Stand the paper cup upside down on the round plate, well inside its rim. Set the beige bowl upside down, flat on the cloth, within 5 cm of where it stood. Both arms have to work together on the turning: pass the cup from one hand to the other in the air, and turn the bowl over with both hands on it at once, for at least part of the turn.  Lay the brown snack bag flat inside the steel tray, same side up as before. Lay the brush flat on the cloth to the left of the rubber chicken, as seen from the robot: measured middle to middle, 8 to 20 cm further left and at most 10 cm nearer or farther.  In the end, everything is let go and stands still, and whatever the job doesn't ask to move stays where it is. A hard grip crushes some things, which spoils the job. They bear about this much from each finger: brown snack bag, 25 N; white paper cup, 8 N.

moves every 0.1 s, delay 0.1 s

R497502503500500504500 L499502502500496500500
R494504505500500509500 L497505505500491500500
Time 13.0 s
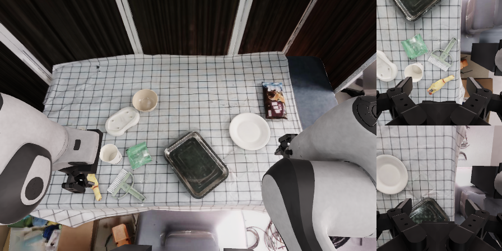C566 R559640282501600501498501400085e554557163 L432641285504600500502500400085e429557167

R488509511500500517500 L494511510500483500500
R484513516500499524500 L492517514499477500500
R482518520499498527500 L491523518498474500500
R480522523498498528500 L492528519498472500500
R479524525497498528500 L493530520498471500500
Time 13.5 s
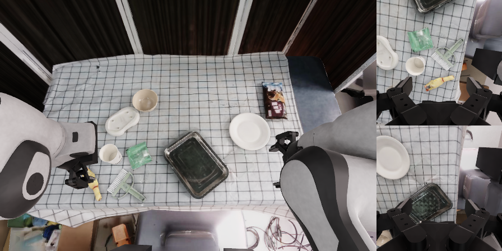C566 R555642285479598504498503400085e558556166 L429643288503600502524501403085e431556170

R478523527497498528500 L494530520498471499500
R479521528497498527500 L495530520498471499500
R480520529498499527500 L494529520498471498500
R480520529498499527500 L494529520498471498500
R480521528498499526500 L494528520498471498500
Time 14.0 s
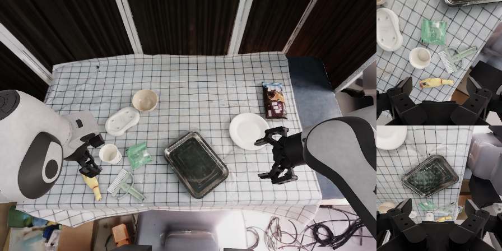C566 R546648292445583503498502400085e564552180 L425652295501600503556501417085e434552180

R480521527498498526500 L495528521498471498500
R480520526498497526500 L495527522498471498500
R480519526498497527500 L495528522498471498500
R481520526498497527500 L495528522498471498500
R481521526498497527500 L496529522498471498500
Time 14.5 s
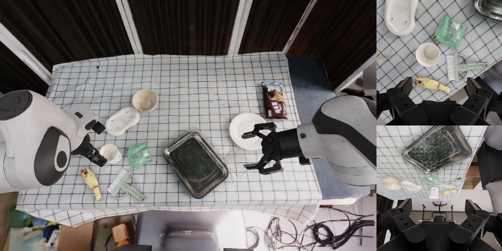C566 R537652300419559503498502400085e565550201 L421661301500600503582501442085e435550192

R481522526498497526500 L496530521498471498500
R481523526498497526500 L497530520498471498500
R482522525499497524500 L497529519499473498500
R488519520499498518500 L498524515499480499500
R491516517499498516500 L499521513499482499500
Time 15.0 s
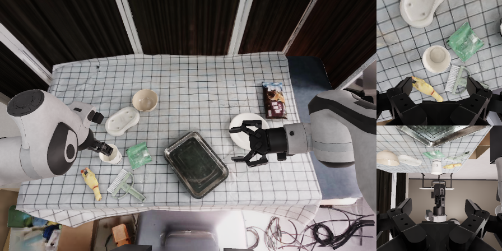C566 R528657307404529500500500400085e560554227 L419670306500600502596501473085e434549203

R493511514500499515500 L500518510499484499500
R493506512500500514500 L500517509499485499500
R494506511500500513500 L499516508499487499500
R495506509500500511500 L499514507499490500500
R495506508500499511500 L500514507499490500500
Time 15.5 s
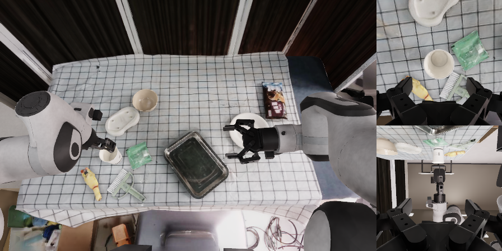C566 R524660310401513499501500400085e557560241 L419675309500600502600500491085e432549209

R494506508500499511500 L500514506499490500500
R493506508500499511500 L500515506499489500500
R495506507501500509500 L499513505499492500500
R498506506501500507500 L499511505499495500500
R501505505500500505500 L499508504499497500500
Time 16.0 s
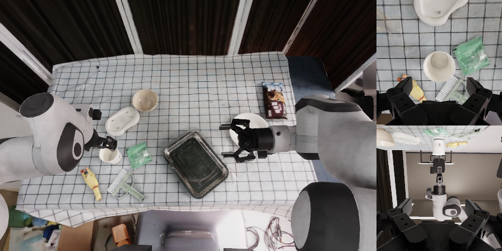C566 R521661311400503498502500400085e557564247 L419678309500600502600500501085e432549212

R503503505500500504500 L500506504
R503502505 L500506504
R502502504 L500506504
R502503503 L500506503
R501504502 L500505503
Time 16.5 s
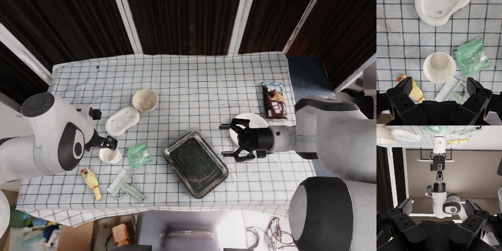C566 R521661312400500499501500400085e557565249 L419679310500600502600500503085e431549213

R500504501 L499503502
hold
hold
R500498500 L499498499
R500497500 L499498499
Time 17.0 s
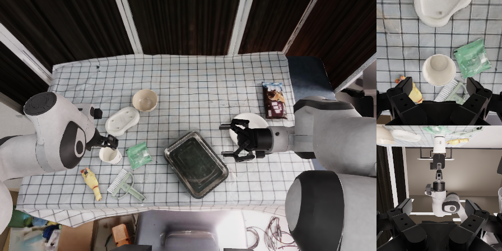C566 R521662312400499498502500400085e557567251 L419680311501600501600499504085e431550215

R500497500 L500498498
R500498499 L500498498
R500498499 L500498498
R500498499 L500498498
R500498499 L500498498
R500498499 L500498498
R500498499 L500498498
R500498499 L500498498
R500498499 L500498498
R500498499 L500498498
R500498499 L500499498
L500499498
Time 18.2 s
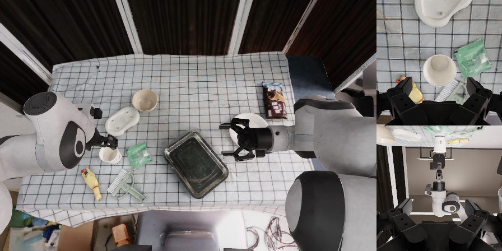C566 R521662313400499498502501400085e557567251 L418680311500600501600500504085e431550215

L500500498
R500501498 L500500497
R500501498 L501501497
L501501497
L501501498
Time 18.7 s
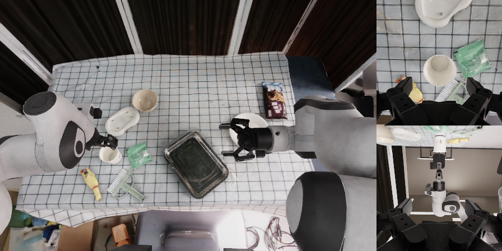C566 R521662312400499498502500400085e557567250 L418679311500600501600500504085e431550215

L500500498
hold
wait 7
L501507500
L501513501
L501526501
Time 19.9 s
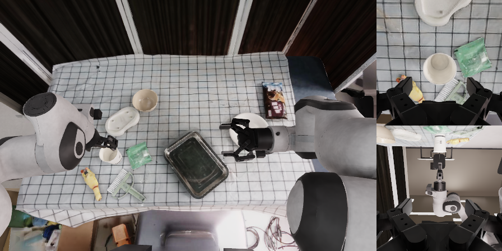C566 R522662312400499499501500400085e557566250 L418680310500600501600500504085e431550215

L501538503
L501545505
L502549507
L502547509
L501544510
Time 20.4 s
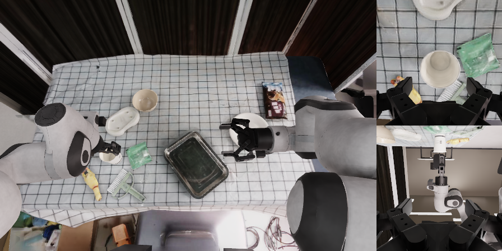C566 R522662312400499499501500400085e557566250 L418689308499600501600501503085e429551220

L500538510
L499533510
L499526510
L499521510
L499515510
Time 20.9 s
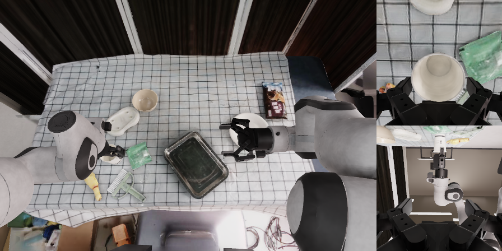C566 R522662312400499499501500400085e557566250 L419699308499600500600501503085e426553229

L499512511
L499510511501500500483
L499509511501500500483
L499509511501500499485
L500509511
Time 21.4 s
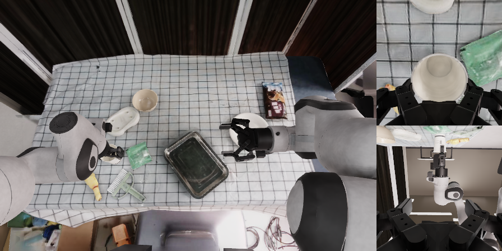C566 R521662312400499499501500400085e557566250 L419700308499600500600501503068e426554230

L500509510
L500509508
L501508505
L501505502
hold
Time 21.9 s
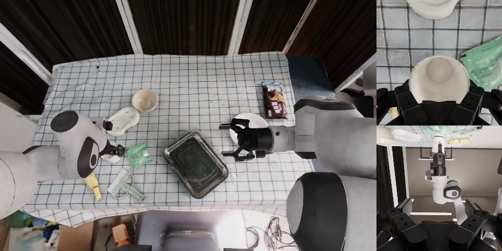C566 R521662312400499499501500400085e557566250 L419702310500600501600500503068e424555233

hold
L499489499
L499482499
L501469499500500497500
L503457497500500494500
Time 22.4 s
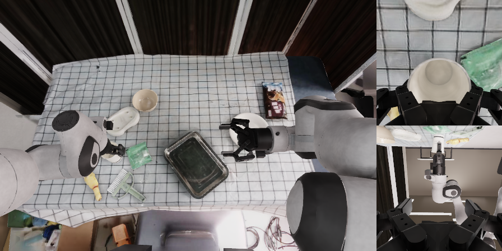C566 R521662312400499498502500400085e557566250 L419703311500600501600500503068e424555234

L514448495500500487500
L523443493501500481500
L535446491501501476500
L543450491501501474500
L548458492501501473500
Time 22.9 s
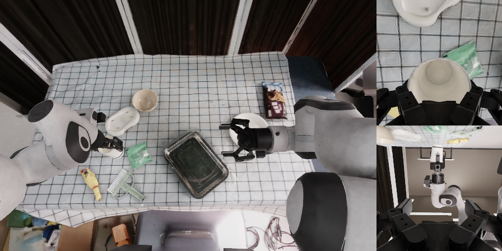C566 R521662312400499498502500400085e557566250 L425689313520598501598480504068e427552226

L550463493501501473500
L539472494501501479500
L540474495502501480500
L543473496502500478500
L538475496502500481500
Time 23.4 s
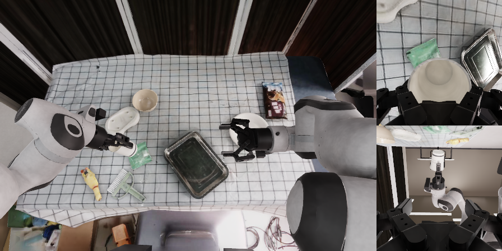C566 R521662312400499498502500400085e557566250 L439681312546589501588454504068e428551222

L541474496502500479500
L545473497502500477500
L539476498502501480500
L541477499503501479500
L545477500503500477500
